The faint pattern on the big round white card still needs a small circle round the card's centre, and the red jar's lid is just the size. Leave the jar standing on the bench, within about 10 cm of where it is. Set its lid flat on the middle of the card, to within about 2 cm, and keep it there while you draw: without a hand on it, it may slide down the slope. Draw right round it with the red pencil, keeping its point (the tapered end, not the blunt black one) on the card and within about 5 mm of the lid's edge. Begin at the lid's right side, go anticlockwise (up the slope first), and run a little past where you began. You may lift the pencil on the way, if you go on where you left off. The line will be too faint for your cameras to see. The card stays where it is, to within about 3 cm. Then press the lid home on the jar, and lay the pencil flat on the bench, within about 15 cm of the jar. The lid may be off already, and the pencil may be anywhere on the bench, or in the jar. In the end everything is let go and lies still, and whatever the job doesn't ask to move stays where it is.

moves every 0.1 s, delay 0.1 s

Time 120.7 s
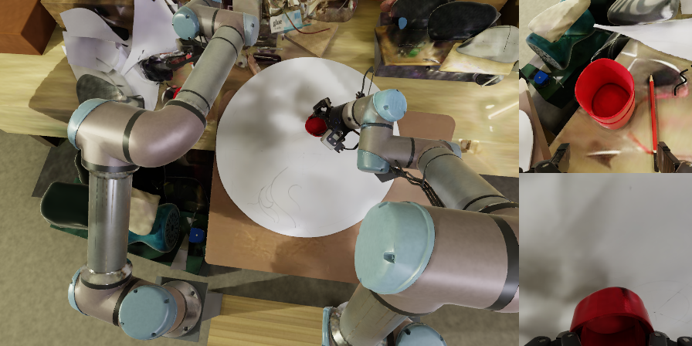C568 R528723380454583532536550422054 L432726423477591465453521586088

R500500500500500500534 L553435428464479465500
R500500500500500500534 L556422435465476465500
R500500500500500500534 L557413445467474465500
R500500500500500500534 L555408457469472467500
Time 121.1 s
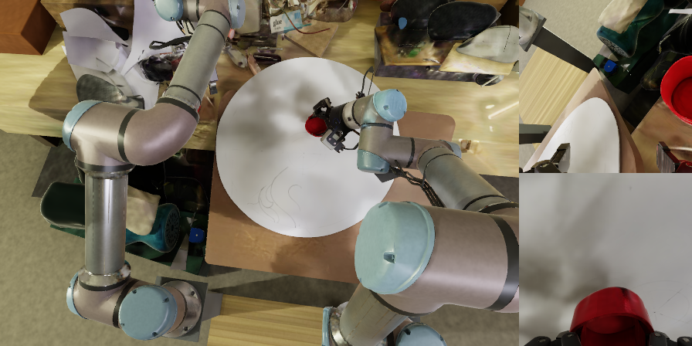C568 R528723380454583532536550422054 L444711405509578438452558566088

R500500500500500500534 L551408469472472470500
R500500500500500500534 L545413481475472473500
R500500500500500500534 L538422490479475478500
R500500500500500500534 L530436497484478482500
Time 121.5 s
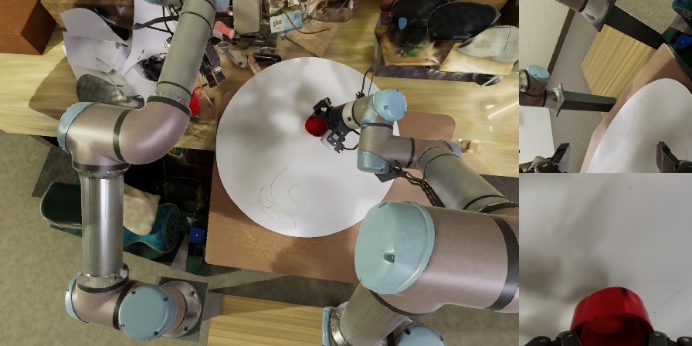C568 R528723380454583532536550422054 L456689396542555428458582539088

R500500500500500500534 L521453501488484487500
R500500500500500500534 L513470502492489492500
R500500500500500500534 L507484502495494495500
R500500500500500500534 L503493502498497498500
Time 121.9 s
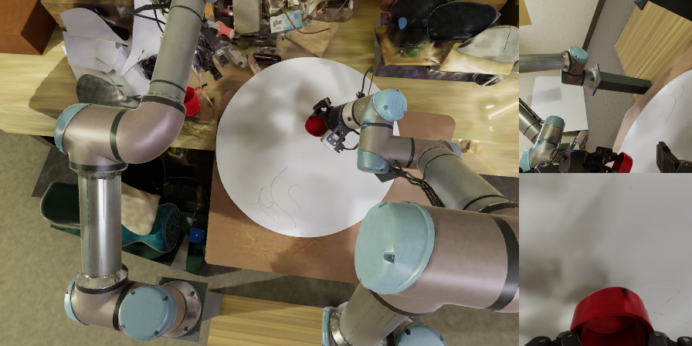C568 R528723380454583532536550422054 L462676396559541430464590523088

R500500500500500500534 L501498501
R500500500500500500534
R500500500500500500534
R500500500500500500534
